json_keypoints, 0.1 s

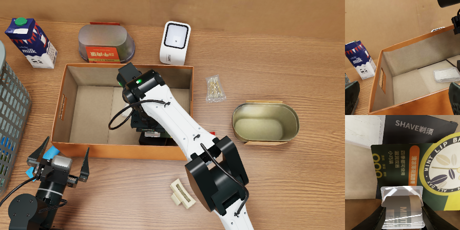R 336 29 96, -5 -1 -100, 2 -100 1, 31. L 242 230 189, 99 -13 -10, -15 -95 -28, 94. Camera 64 -44 923, 36 2 -93, 6 -100 0
{"right": {"points": [342.0, 30.3, 215.7, 335.9, 54.6, 95.6, 336.8, 3.7, 96.1]}, "left": {"points": [123.8, 244.9, 201.1, 233.6, 175.6, 172.7, 250.8, 283.8, 205.1]}}

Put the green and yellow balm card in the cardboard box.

{"right": {"points": [343.0, 30.0, 201.6, 333.7, 52.7, 82.0, 335.3, 7.2, 81.9]}, "left": {"points": [123.8, 244.9, 201.1, 233.6, 175.6, 172.8, 250.8, 283.8, 205.2]}}
